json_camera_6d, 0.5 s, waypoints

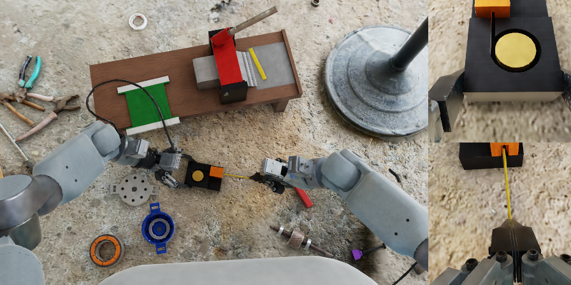R 105 100 1186, -64 12 76, 17 -94 29, 2. L -60 92 1207, 74 32 59, -18 94 -28, 70. Camera 1197, 0 -29 -96
{"right": {"position": [0.105, 0.100, 1.186], "rotation": [-0.751, -0.311, -0.582, 0.170, -0.943, 0.285], "gripper": 0.002}, "left": {"position": [-0.060, 0.092, 1.207], "rotation": [0.644, -0.102, -0.758, -0.179, 0.943, -0.279], "gripper": 0.070}}

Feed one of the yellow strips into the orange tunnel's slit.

{"right": {"position": [0.099, 0.098, 1.185], "rotation": [-0.749, -0.313, -0.583, 0.169, -0.943, 0.288], "gripper": 0.000}, "left": {"position": [-0.066, 0.099, 1.212], "rotation": [0.652, -0.110, -0.750, -0.173, 0.942, -0.288], "gripper": 0.029}}
